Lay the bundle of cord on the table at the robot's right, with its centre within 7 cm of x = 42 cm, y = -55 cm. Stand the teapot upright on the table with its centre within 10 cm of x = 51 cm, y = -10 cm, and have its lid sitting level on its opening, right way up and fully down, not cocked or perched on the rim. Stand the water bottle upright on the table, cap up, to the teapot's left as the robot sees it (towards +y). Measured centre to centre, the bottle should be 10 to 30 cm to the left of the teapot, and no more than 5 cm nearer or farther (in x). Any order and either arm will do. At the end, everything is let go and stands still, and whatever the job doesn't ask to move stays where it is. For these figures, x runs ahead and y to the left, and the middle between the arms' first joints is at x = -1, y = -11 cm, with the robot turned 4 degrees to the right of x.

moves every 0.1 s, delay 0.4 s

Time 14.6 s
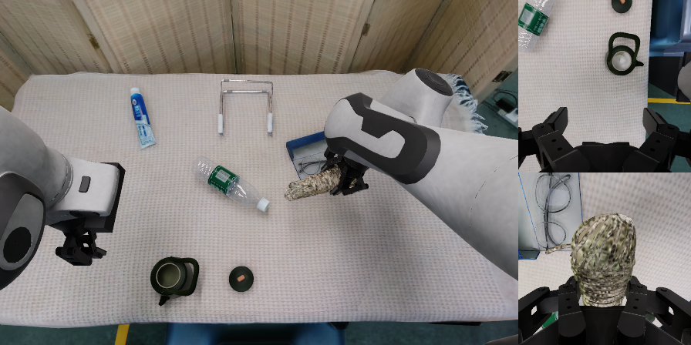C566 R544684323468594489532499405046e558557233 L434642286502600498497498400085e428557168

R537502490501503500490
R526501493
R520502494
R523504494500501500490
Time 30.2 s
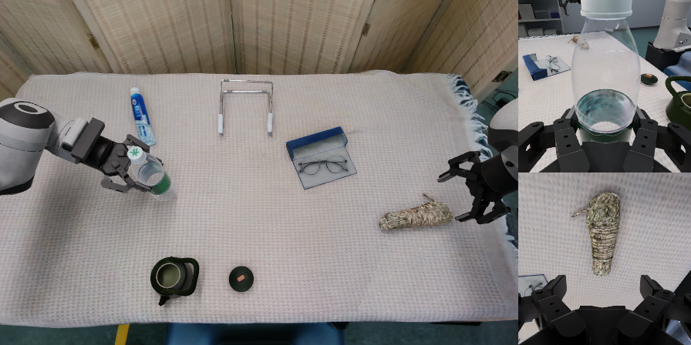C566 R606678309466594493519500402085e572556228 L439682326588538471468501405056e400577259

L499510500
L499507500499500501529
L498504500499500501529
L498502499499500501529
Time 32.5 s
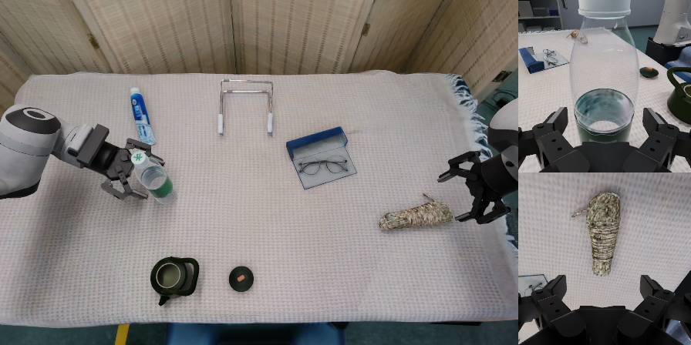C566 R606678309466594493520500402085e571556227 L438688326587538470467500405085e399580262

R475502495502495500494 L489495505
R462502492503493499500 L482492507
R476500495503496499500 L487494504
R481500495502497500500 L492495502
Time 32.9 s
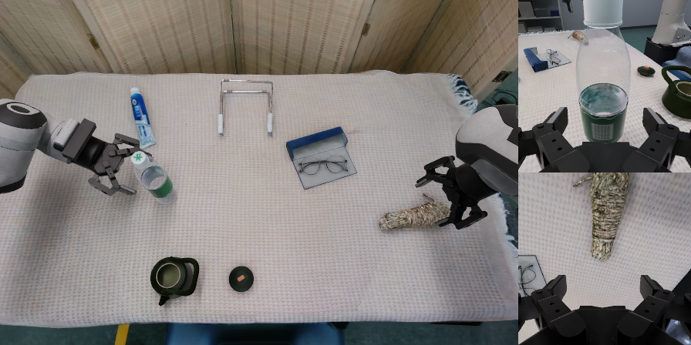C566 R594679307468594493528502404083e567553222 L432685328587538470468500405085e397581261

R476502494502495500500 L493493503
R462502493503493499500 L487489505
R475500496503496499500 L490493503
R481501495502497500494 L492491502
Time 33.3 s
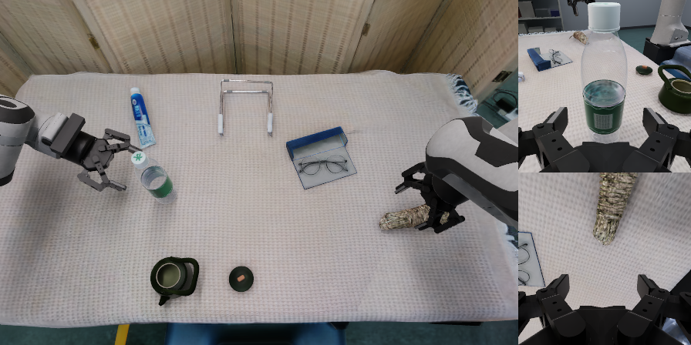C566 R583680304470595493536504407078e562551218 L426683330587538470468500405085e396582262

R477502494502495500494 L492486503
R463503492503493500500 L487479505
R475500495502496499500 L491487502
R481500495502497500500 L491486501
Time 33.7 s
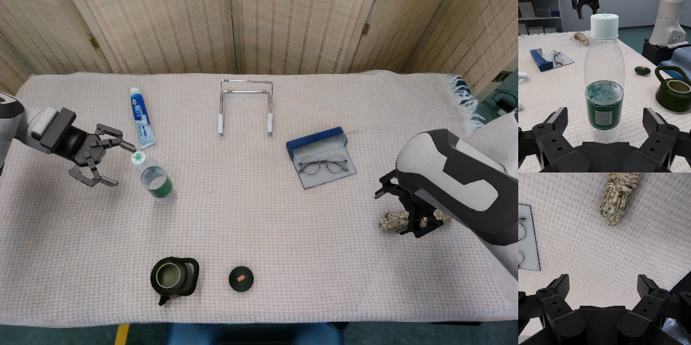C566 R572680302471595493543506410077e559550214 L422680332587538470468500405085e395582261

R476501495502495500500 L489481503
R463502493503493499500 L482471506
R476501495502496499500 L488481503
R481501495502497500494 L498496500
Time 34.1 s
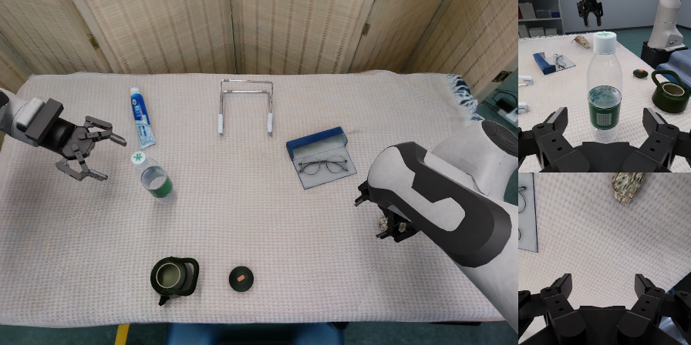C566 R561681299472596493550508414072e556549210 L418674333587538470467500405085e394581260

R477502495502495500494 L504504499
R463502492503493500500 L502502501
R476501495502497499500
R481500495502497500500
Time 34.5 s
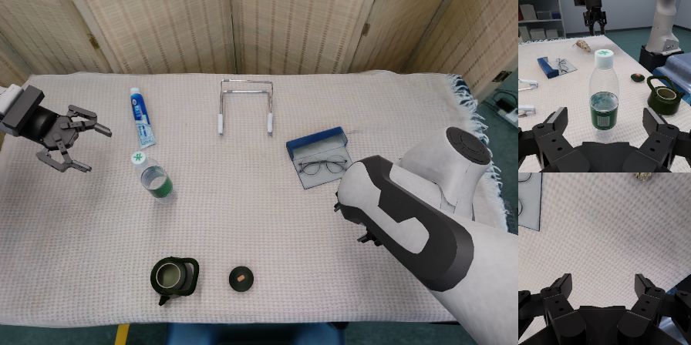C566 R550681297474596493557510418071e553549207 L413665334587538470467500405085e393581259

R476501495502494500500
R463502492503493500500
R477501495502497499500
R482501495502497499494
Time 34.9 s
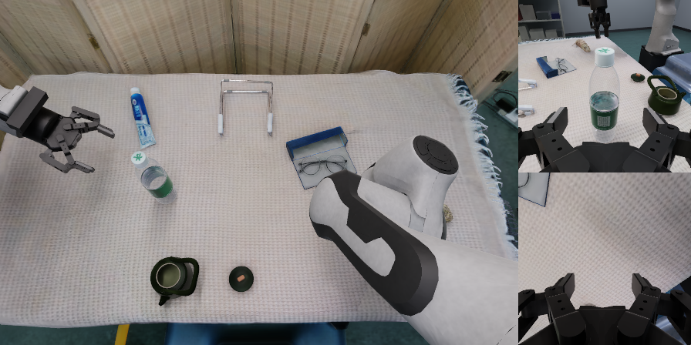C566 R539682295475597494563512423066e551549205 L414666335587538470467500406085e393581259

R476501495502495500494
R463502492503493500500
R478502495502497500500
R482502496502497499500
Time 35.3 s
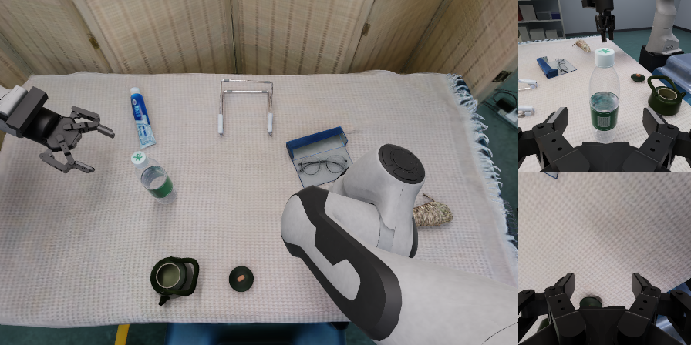C566 R528683292476597495569513429065e549549203 L414666334587538470467500405085e393581259

R476501496502494499500
R462502493502493499500
R478502496501497500500
R483502497501497500494
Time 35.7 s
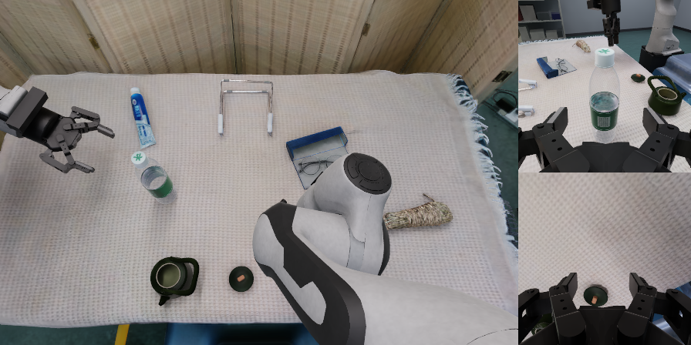C566 R517683290477597496574515435060e548549203 L414666334587538470467500405085e393581259

R476502496502495500494
R462502493503493499500
R478502495502496500500
R483502498501497500500
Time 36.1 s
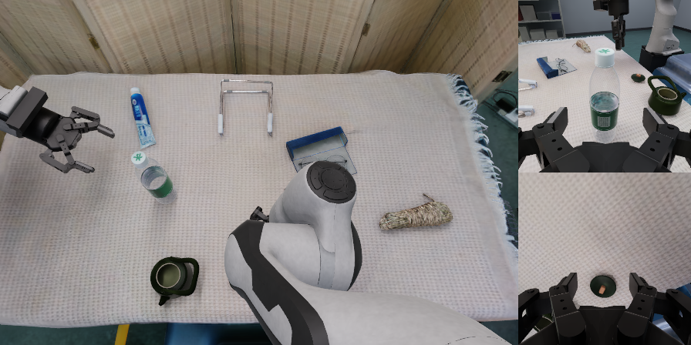C566 R506684287478598496580515441059e546549203 L414666334587538470467500405085e393581259

R476502497502495500500
R462503493503493499500
R478502495502497499500
R484502498501497499494
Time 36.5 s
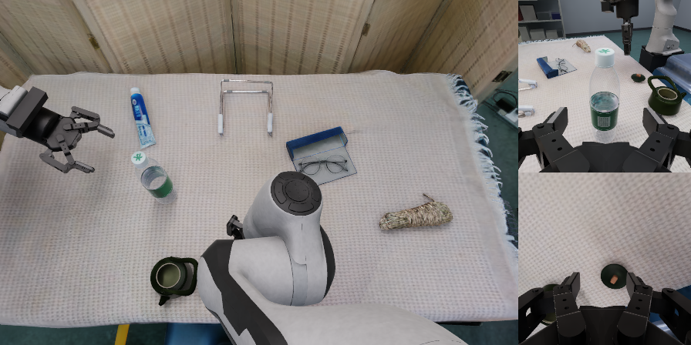C566 R495684284479598497584516448054e545549205 L414666334587538470467500405085e393581259

R476502498502494499494
R462503493502493499500
R478502495502497500500
R484502498501497500500
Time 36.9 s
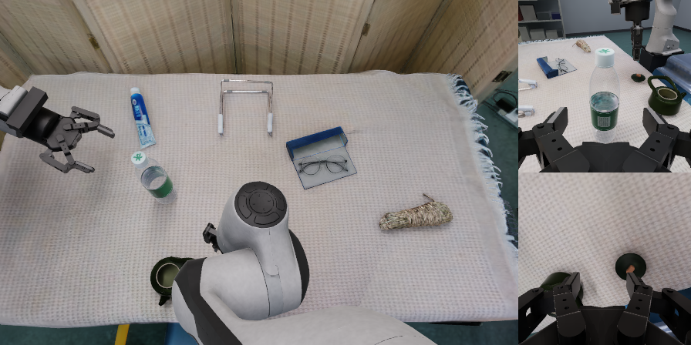C566 R484685282480598498588517455053e543550208 L414666334587538470467500405085e393581259

R476502497502494499500
R462502493502493499500
R477502496502496500500
R483502498502496500493
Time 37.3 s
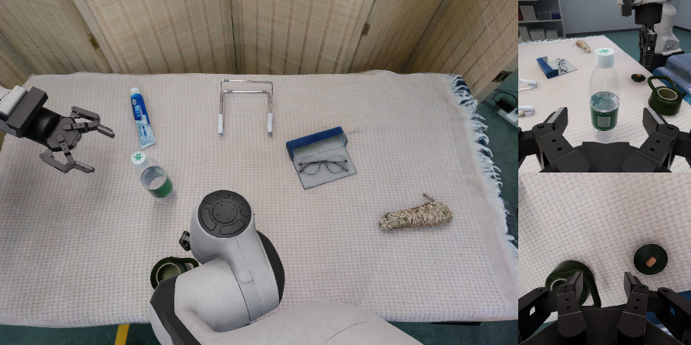C566 R473686280481598499591518463048e540551212 L414666334587538470467500405085e393581259

R476502497502495499493
R465502493502494499500
R478502496501496499500
R488502499501498499500
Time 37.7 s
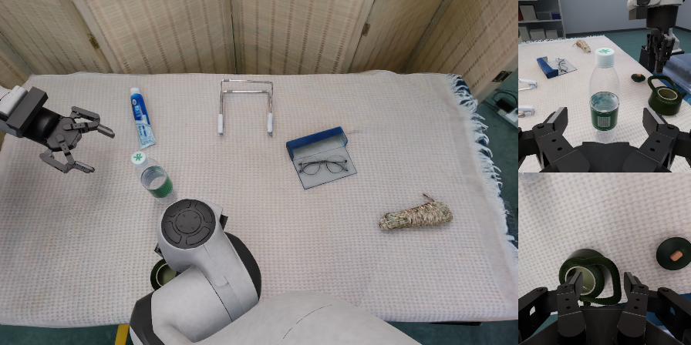C566 R462686277481598500594518471047e538552217 L414666334587538470467500405085e393581259

R488502499501497499500
R483501497501497500500
R487501498501498500500
R492501500501498499500
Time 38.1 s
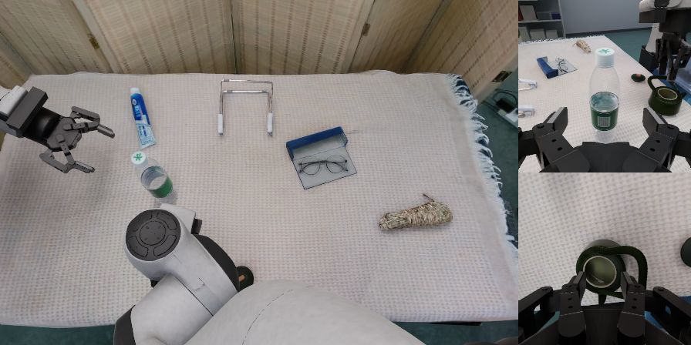C566 R451687275482598501596518478041e535554221 L414666334587538470467500405085e393581259

R493502499
R494501499500499499500
R494501500501498500500
R493501499
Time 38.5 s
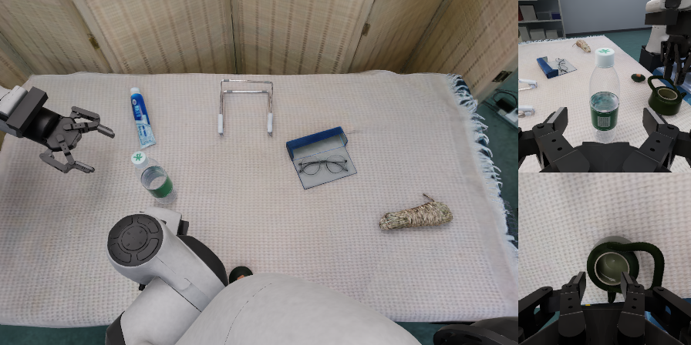C566 R445687274482598502597518483041e534556224 L414666334587538470467500405085e393581259

R493502499
R497501500
hold
hold
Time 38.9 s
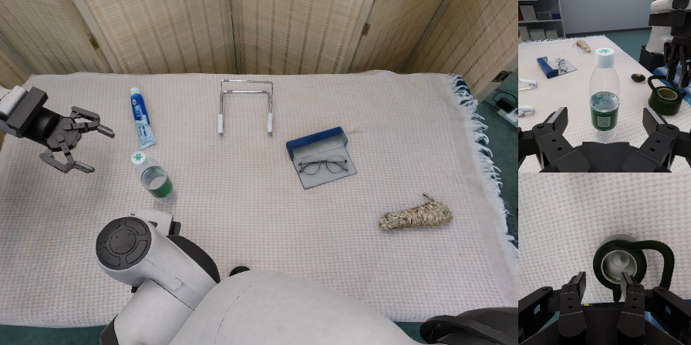C566 R442687273483598502597517485041e532556225 L414666334587538470467500405085e393581259

hold
R498515502500498499500
R495529503500496499500
R494525503
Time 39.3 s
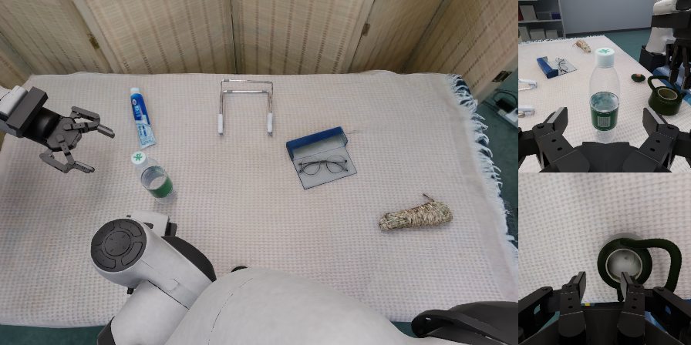C566 R441688273483598502597518485041e531557226 L414666334587538470467500405085e393581259

R495519503
R496516502
R495521499
R496520502
R498507504501500501460
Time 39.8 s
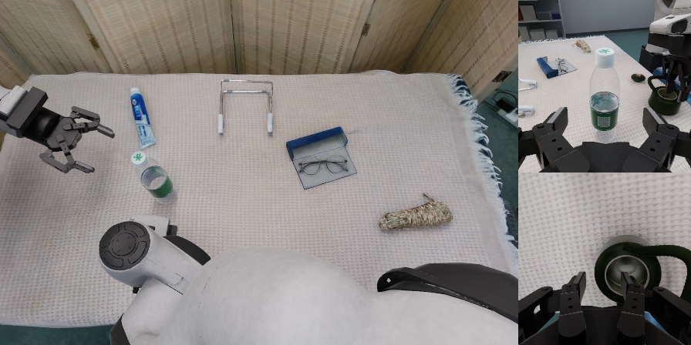C566 R440697274483599501598517489041e528562233 L414666334587538470467500405085e393581259

R498500501501500500460
R499499499500500500463
R501500500500500500472
R501499501500500500482
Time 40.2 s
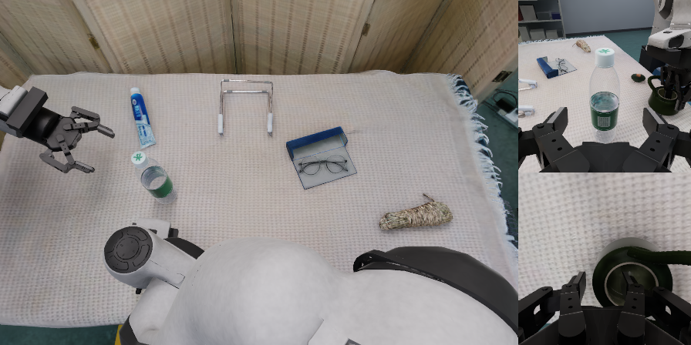C566 R438704274483599501598517489040e524565237 L414666334587538470467500405085e393581259

R501499500500500500482
R501499500500500500482
hold
hold
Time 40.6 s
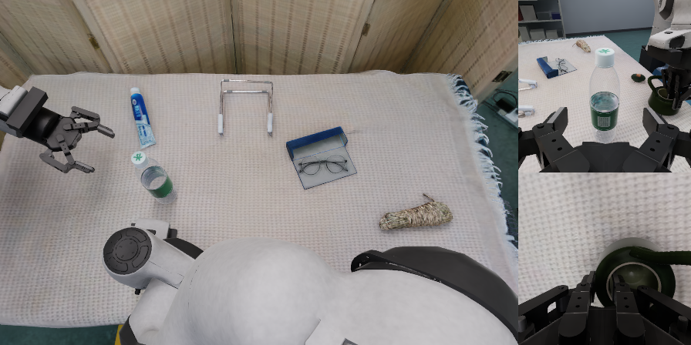C566 R438704274483599502598517489017e524565237 L414666334587538470467500405085e393581259

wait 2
R500490500
R500481501
R503476503
R506480505
R510484508
R511484511
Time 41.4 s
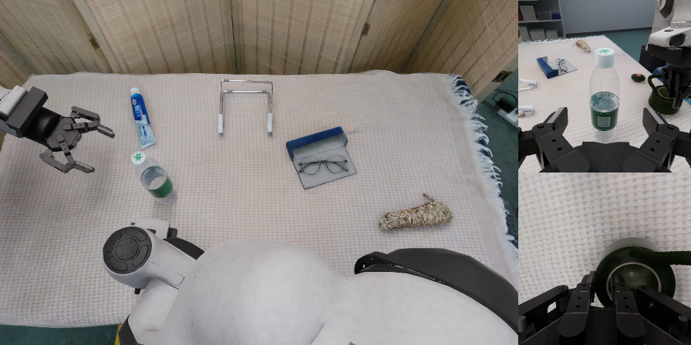C566 R438702274483598502598517489017e525564236 L414666334587538470467500405085e393581259

R506489507
R501497501
R498502498
hold
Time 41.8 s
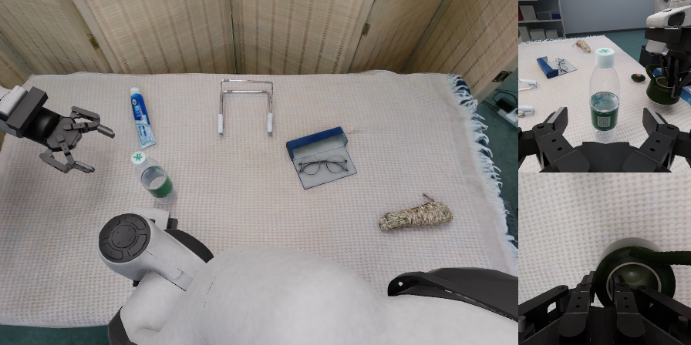C566 R441693277483599502598517489017e529560232 L414666334587538470467500405085e393581259

hold
hold
hold
hold
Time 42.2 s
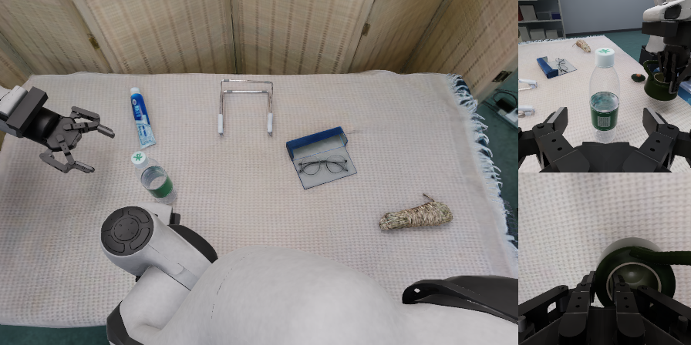C566 R442691278483599502598517489017e531559230 L414666334587538470467500405085e393581259

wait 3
R509500512
R518500524
R524501531
R515501518
R511500514
R515499520
R524499530
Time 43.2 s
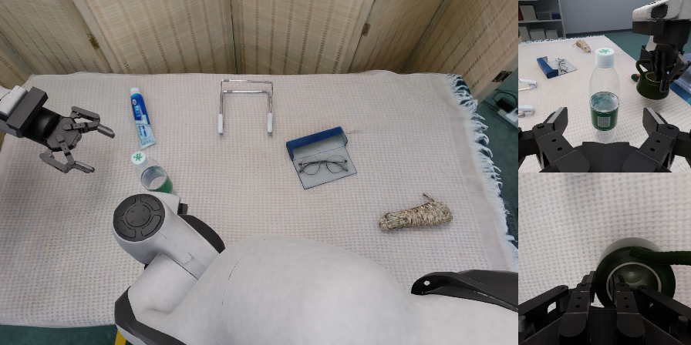C566 R447691285483599502598517489017e532559232 L414666334587538470467500405085e393581259

R517500520
R512500515
R514499519
R523499530
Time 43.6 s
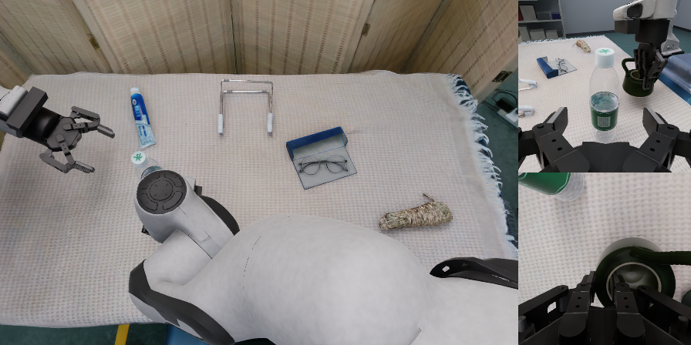C566 R454691294483599502598517489017e535560234 L414666334587538470467500405085e393581259

R517501521
R511501515
R513499518
R522499529
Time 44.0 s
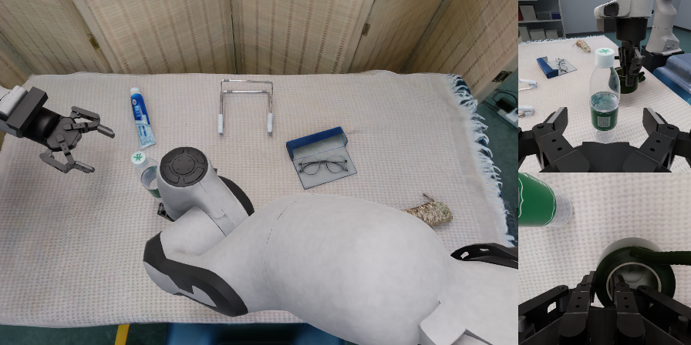C566 R461691304483599502598517489017e537561237 L414666334587538470467500405085e393581259

R517500521
R512501516
R514499519
R521499527
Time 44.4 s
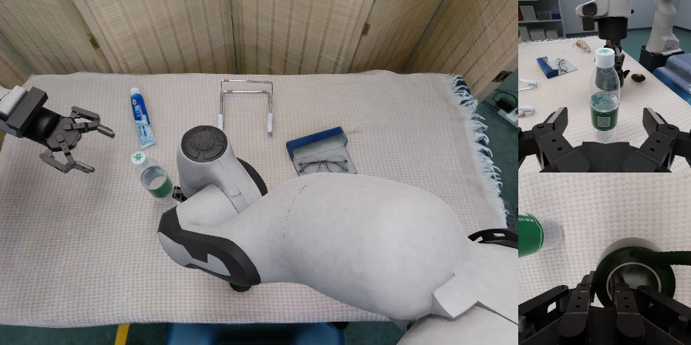C566 R467692313483599503598517489017e540562241 L414666334587538470467500405085e393581259

R517509521
R506515510
R501513504
R502510504
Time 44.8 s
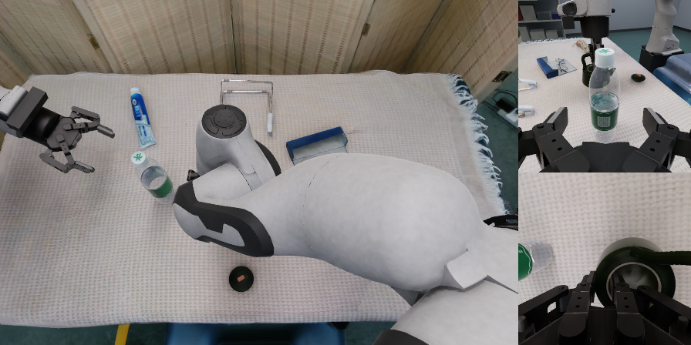C566 R474692323483599502598517489017e542564244 L414666334587538470467500405085e393581259

R502509502
R499511500
R500509500
R500506501
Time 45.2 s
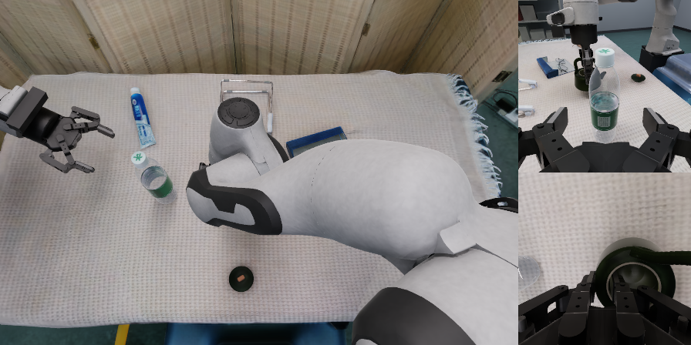C566 R478697328483599502598517489017e543568249 L414666334587538470467500405085e393581259

R500503500
R499504500
R500505500
R501507500
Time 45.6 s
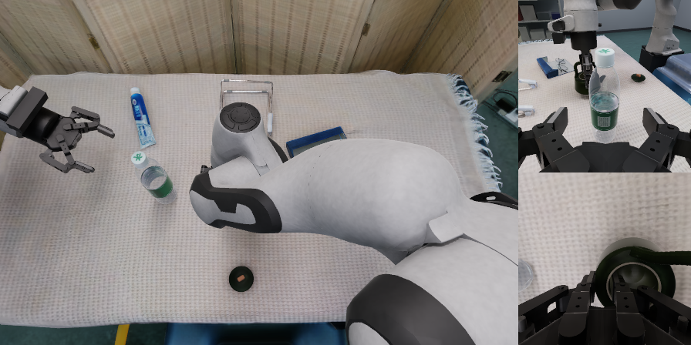C566 R478701328483599502598517489017e543570251 L414666334587538470467500405085e393581259

R500505500
R500501501500500500522
R500499501500500500522
R500499500500500500521
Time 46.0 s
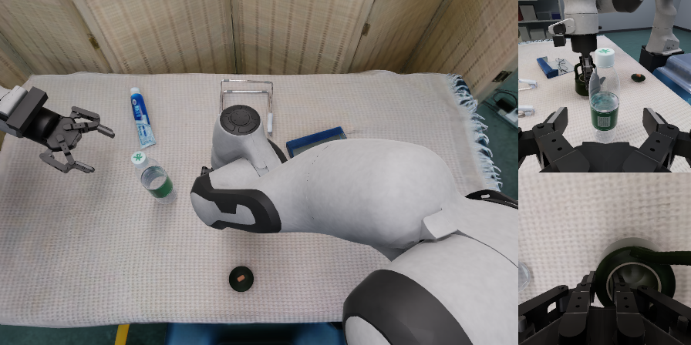C566 R478703328483599502598517489017e543571252 L414666334587538470467500405085e393581259

R501500498500500500512
R501500498
hold
hold
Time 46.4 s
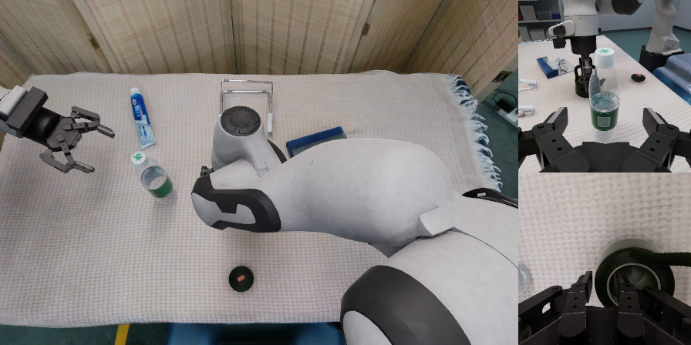C566 R478704329483598502598517489031e543571253 L414666334587538470467500405085e393581259

hold
hold
hold
hold
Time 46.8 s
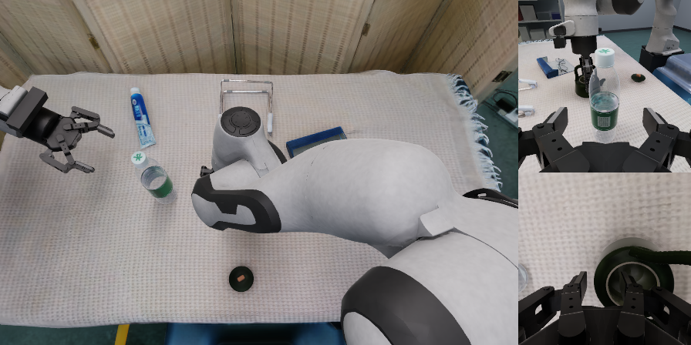C566 R478704328483598502598517489039e543570252 L414666334587538470467500405085e393581259

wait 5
R503483500
R505466499
R508459497
R506466494
R505481487498504499500
R505486481498508499500
R504495472499510498500
R503503468499512498500
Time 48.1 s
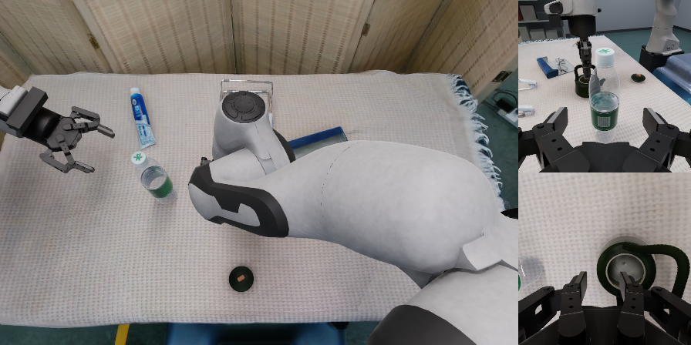C566 R480691328483598503598517489039e545564245 L414666334587538470467500405085e393581259

R503509466499514497500
R503507467499514497500
R502503475499510498500
R503504475499510498500
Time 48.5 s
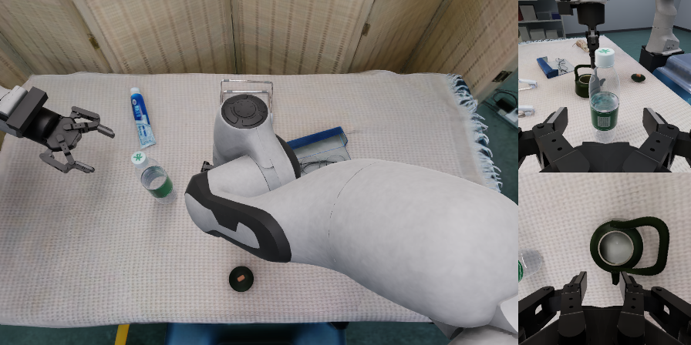C566 R483686319486599502596515476039e545559236 L414666334587538470467500405085e393581259

R504506472499513498500
R503506474499510498500
R501504473500510498500
R503505472499513498500
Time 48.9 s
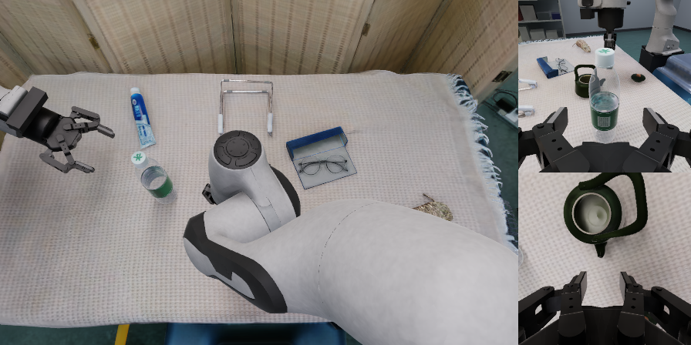C566 R484689306490599503590510458039e543555229 L414666334587538470467500405085e393581259

R503505474499510498500
R501504473499510498500
R501504476499512498500
R502505473499510498500
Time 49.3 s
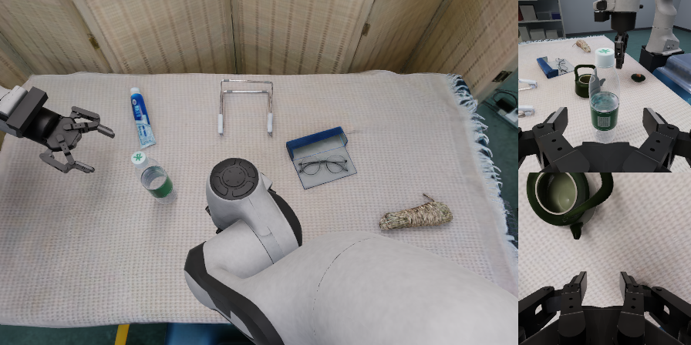C566 R486691294493600502582507443039e542553223 L414666334587538470467500405085e393581259

R500502486500505499500
R500501491500504500500
R500502490499505499500
R501503486499505499500
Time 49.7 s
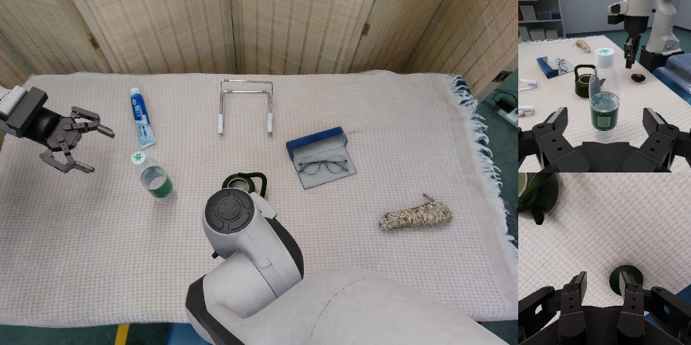C566 R487694283497600501572503430039e542552217 L414666334587538470467500405085e393581259

R499501489500504499500
R500500493500504500500
R500501493500503500500
R500501492499503500500
